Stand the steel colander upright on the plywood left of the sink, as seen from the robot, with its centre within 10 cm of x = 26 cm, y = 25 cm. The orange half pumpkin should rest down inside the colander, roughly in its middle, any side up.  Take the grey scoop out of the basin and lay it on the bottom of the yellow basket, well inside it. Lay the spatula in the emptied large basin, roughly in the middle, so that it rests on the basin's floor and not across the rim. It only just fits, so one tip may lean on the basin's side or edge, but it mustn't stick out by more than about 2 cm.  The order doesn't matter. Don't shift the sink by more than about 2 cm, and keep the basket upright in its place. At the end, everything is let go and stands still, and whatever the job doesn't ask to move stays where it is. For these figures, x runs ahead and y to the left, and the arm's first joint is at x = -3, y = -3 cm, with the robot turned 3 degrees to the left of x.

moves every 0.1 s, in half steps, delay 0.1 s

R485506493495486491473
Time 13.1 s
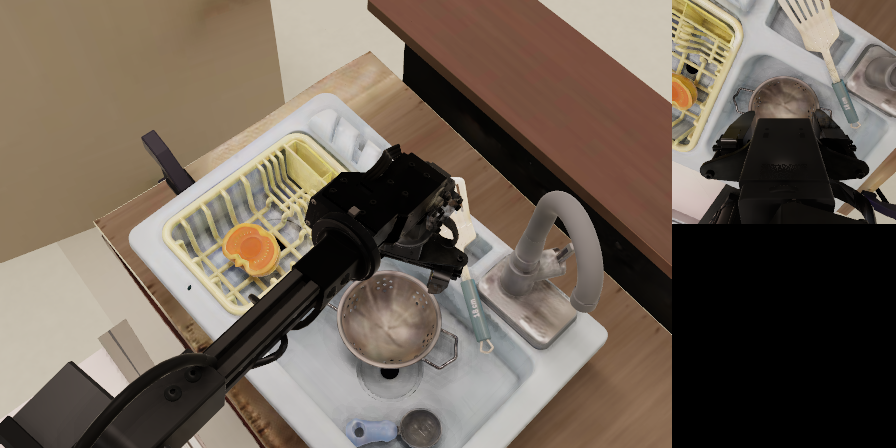C561 R512652321502599510404499529056

R469512482490476485474
R457514478488470481485
R458512480491468478500
R463508482494470479500
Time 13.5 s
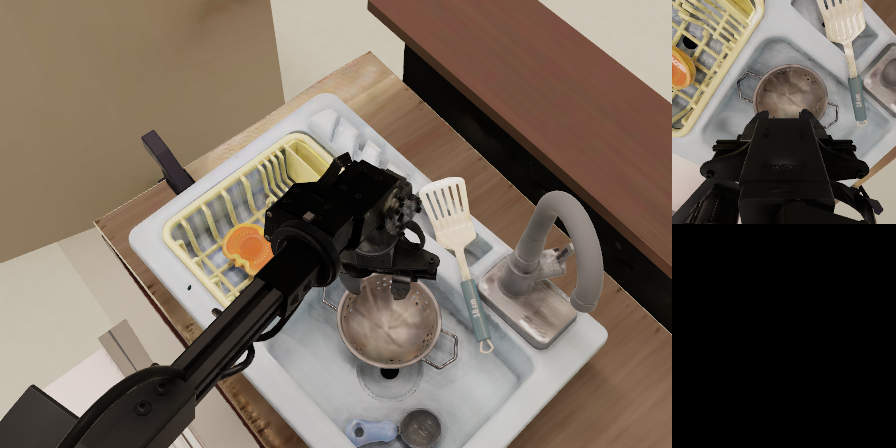C561 R507655319510599504401510513031

R466508483497472482500
R470508484498476484500
R473508485499480485500
R479506489499484487500
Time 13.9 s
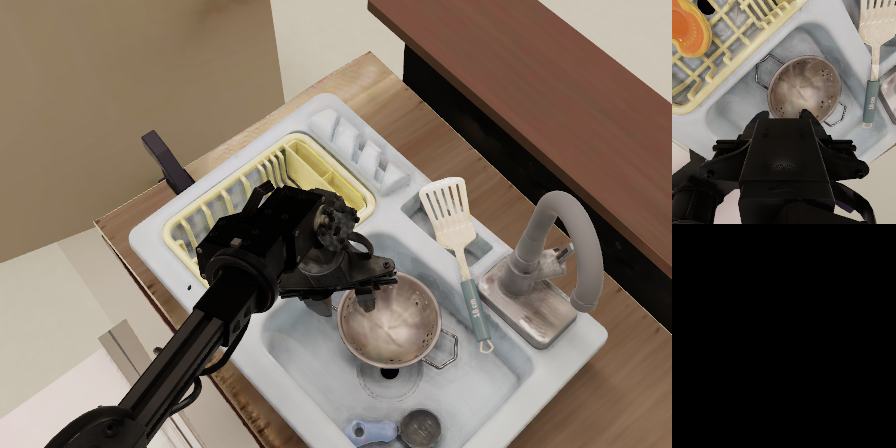C561 R500657316522597504403522492030

R484504491500488489500
R491502493500494494500
R493502492500496496500
R491504493502494493500
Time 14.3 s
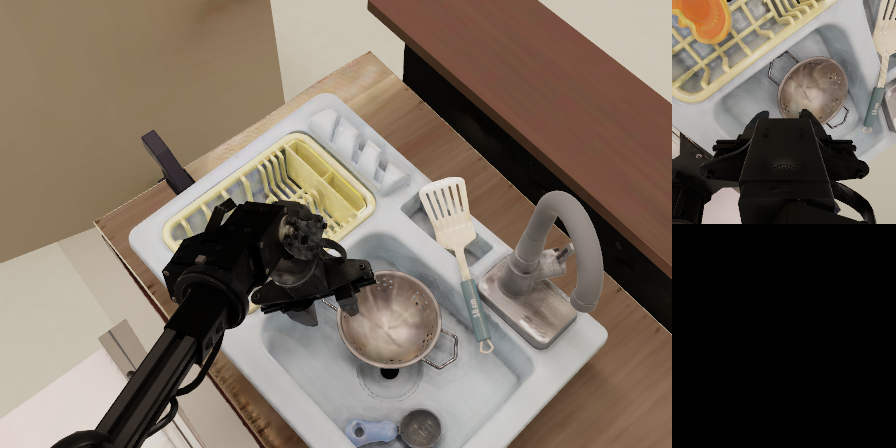C561 R497657314527596505406528482030

R488504492501492491500
R488504492502492493500
R493502494
R499500496
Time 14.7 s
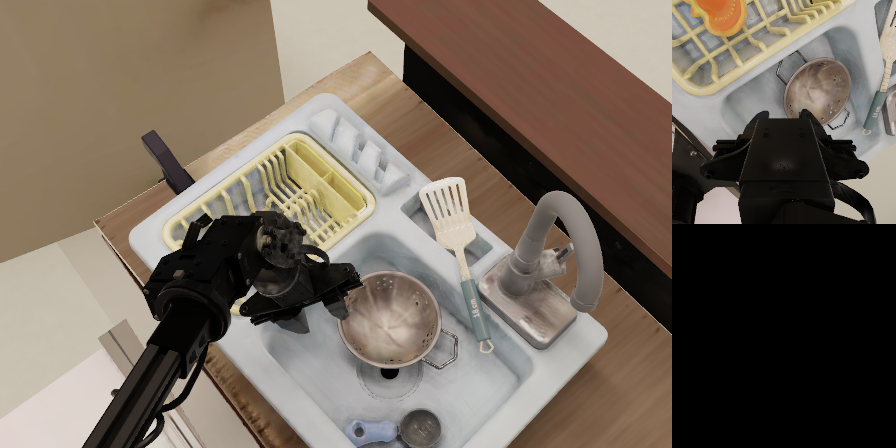C561 R495658313531595507408532476030

R500500496
hold
R503502497
hold
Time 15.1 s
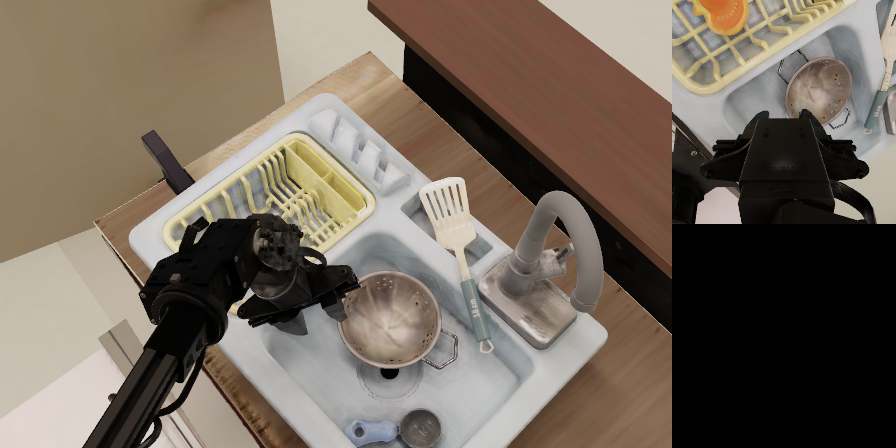C561 R495658313531595508408532476030

hold
hold
hold
hold
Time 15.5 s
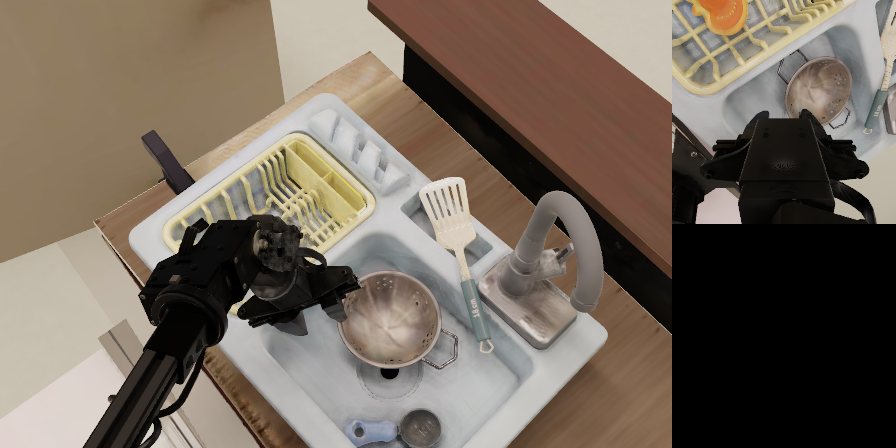C561 R495658313532595508408532476030

R505514502
R511528502
R515538501
R517544500
R515540499
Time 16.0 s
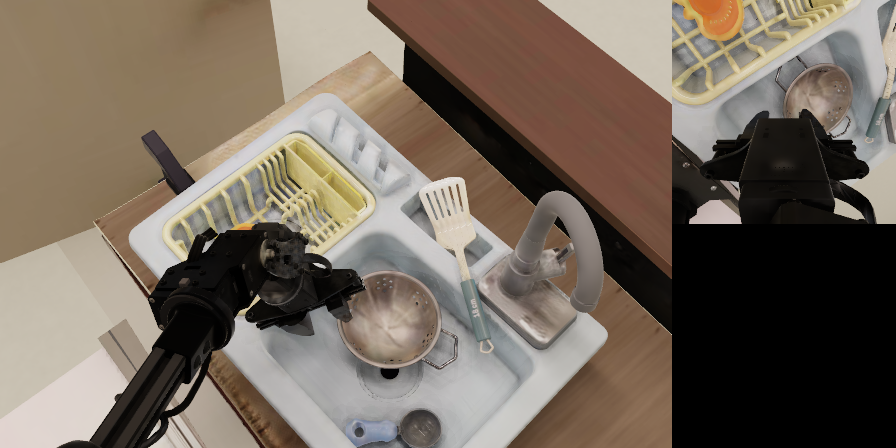C561 R497663314532594511409534476030

R512534498
R510528498
R507524497
R506520498
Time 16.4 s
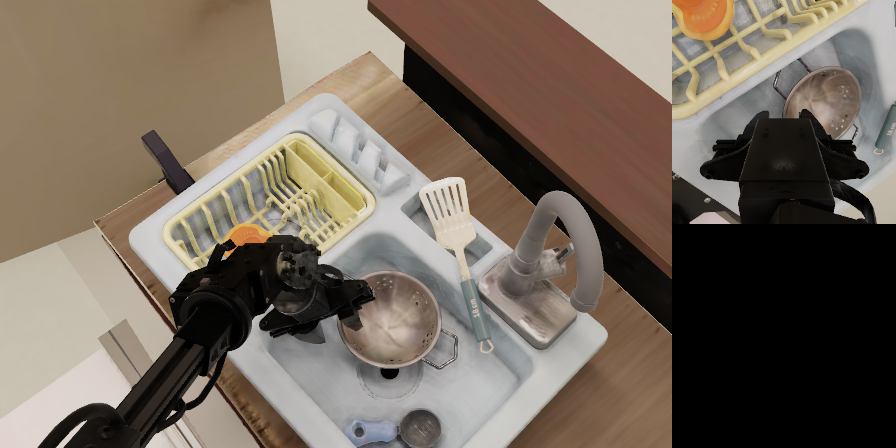C561 R499668315532594510409534476030

R506518498
R508518499
R508518499
R506514498
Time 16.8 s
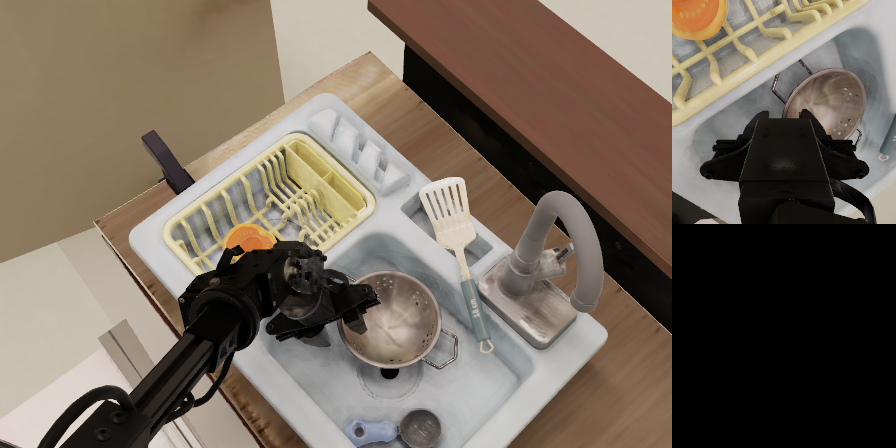C561 R500671315532594510409534476030

R501510497
R501506497
R501504497
R502504499
